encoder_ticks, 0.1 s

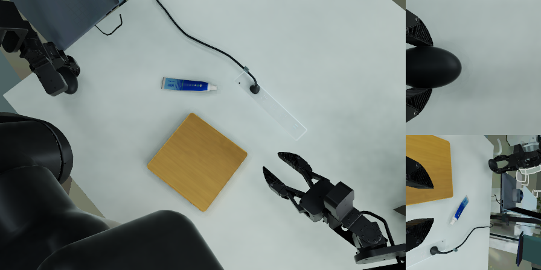R joints -50 -48 87 -95 -37 -8 32, 354 27 214, -3 90 -43, 100 6 5, 45. L joints 52 53 32 -75 -49 -34 -44, 84 646 65, 1 8 -100, -99 16 0, 60. Camera 142 43 957, 16 20 -97, 77 -64 0
1482,1504,3039,966,1625,1959,2416,45,2637,2648,2413,1190,1494,1658,1551,60

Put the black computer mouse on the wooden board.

1482,1504,3039,966,1625,1959,2416,44,2658,2651,2425,1167,1475,1641,1564,40
